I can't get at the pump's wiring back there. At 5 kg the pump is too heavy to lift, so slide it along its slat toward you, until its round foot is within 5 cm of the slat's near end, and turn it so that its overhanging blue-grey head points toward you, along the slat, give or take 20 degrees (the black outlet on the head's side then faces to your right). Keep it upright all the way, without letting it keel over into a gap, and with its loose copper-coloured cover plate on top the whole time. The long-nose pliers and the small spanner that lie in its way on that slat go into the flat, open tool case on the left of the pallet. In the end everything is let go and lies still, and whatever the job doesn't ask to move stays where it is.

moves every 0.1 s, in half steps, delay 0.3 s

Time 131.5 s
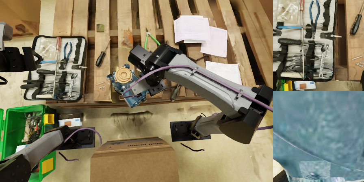C576 R520642289503600497453504588051 L409601303498586551600500504089

R475498504502506511490
R479502494498510510490
R474502495500518513490
R472500496500526513490
R470500489501538513490
R468500484502546511490
R468500482502552511490
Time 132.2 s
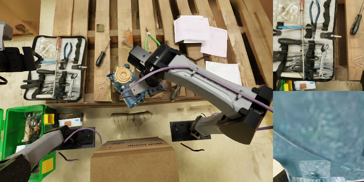C576 R519642288502600497457504590051 L409601302498586551600500504089

R468500484503554510490
R467502486504556508490
R464502487504556506490
R466502489504556506490
R467504492505554504490
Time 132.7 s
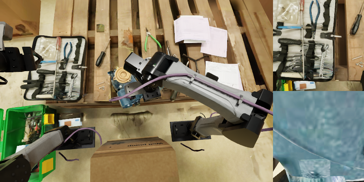C576 R515642282499600496479504598051 L409601302498586551600500504089

R469504497506548502490
R474504501506544500490
R480504508507534498490
R485504511507526498490
R503504510505514493490
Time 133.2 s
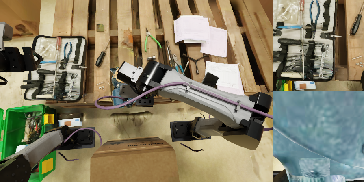C576 R510642276497600496504504600051 L409601302498586551600500504089

R518506504502502488490
R519506507500500487490
R519506507500500487490
R519506507502500488490
R519506507502500488490
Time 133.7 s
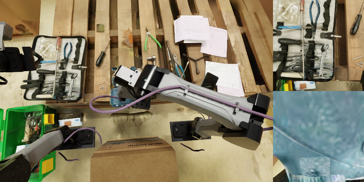C576 R508642275496600497510504599051 L409601302498586551600500504089

R519506507500500487490
R519506507502500488490
R519506507502500488490
R519506507502500488490
R519506507500500487490
R519506507502500488490
R517504506502500490490
R517506506502500490490
R517506506500500489490
R517506506500500489490
R517506506500500489490
R517506506502500490490
R517506506502500490490
R514504507502500490490
R514504507502500490490
R514504507502500490490
R514504507502500490490
R514504507502500490490
R514504507502500490490
R514504507501500492490
R512504507503500493490
R512506507502500494490
R512504507502500494490
R509504503501500496490
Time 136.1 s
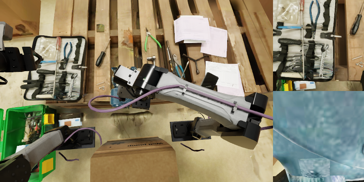C576 R508642275498600496510504599051 L409601302498586551600500504089

R506502502501500498490
R502500501502500501490
R500498500
R499498502501500503528
R500500500501500503528
R500500500501500503525
R498500495499494502500
R496500492499490502500
R496500492499490502500
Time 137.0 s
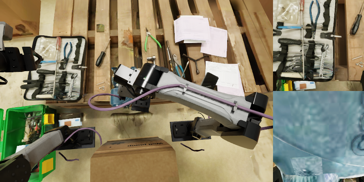C576 R509642276498600497514503599077 L409601302498586551600500504089

R501490492497488501500
R505480491497488501500
R516456491497488501508
R529440490496488500508
R548426497499494502508
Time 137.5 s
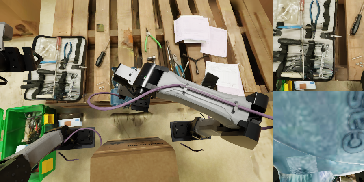C576 R508641276497600498515502599077 L409601302498586551600500504089

R565418503502498505500
R592424517509510510500
R608434532512520513500
R608450536515522512500
R600466531514520509500
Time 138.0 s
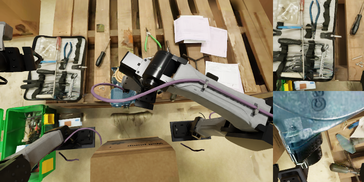C576 R516627281493600502524500597088 L409601302498586551600500504089

R568486517509508505500
R544496508506500502500
R520506499500490500500
R507512492498486499500
R502514488498484499500
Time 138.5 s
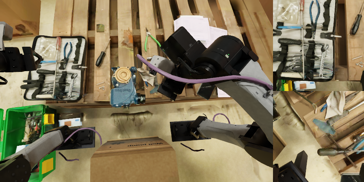C576 R534617290486598515546493588088 L409601302498586551600500504089

R499514485498482499500
R499512487498484499500
R497510486498484499500
R496510488498484499500
R497510486498484499500
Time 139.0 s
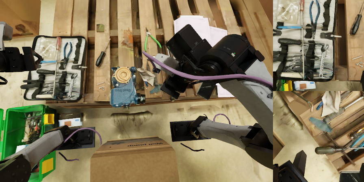C576 R535617290487598515547493588088 L409601302498586551600500504089

R496510488498484499500
R496510488498484499500
R496510488498484499500
R496510488498484499500
R496510488498484499500
R498508489498486499500
R498504493500490500500
R498500495501494503500
R498500495
R495500496
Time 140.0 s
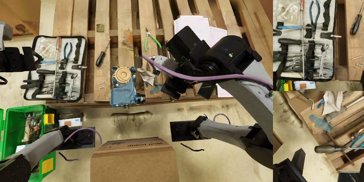C576 R536618290488598514543493590088 L409601302498586551600500504089

R494500498
R494500498
R494500498
R494500498
R494500498
R494500498
R494500498
R494500498
R494500498
hold
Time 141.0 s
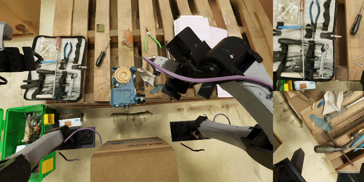C576 R536618289487598514542492590088 L409601302498586551600500504089

hold
hold
hold
hold
hold
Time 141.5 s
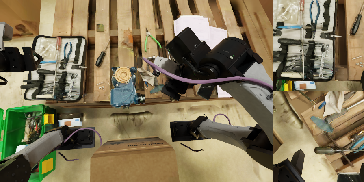C576 R535618289486598514541493591088 L409601302498586551600500504089

hold
hold
hold
hold
hold
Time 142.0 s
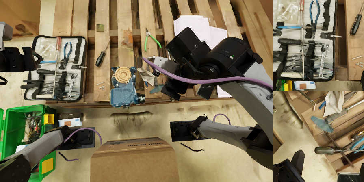C576 R535618289486598514541493591088 L409601302498586551600500504089

done
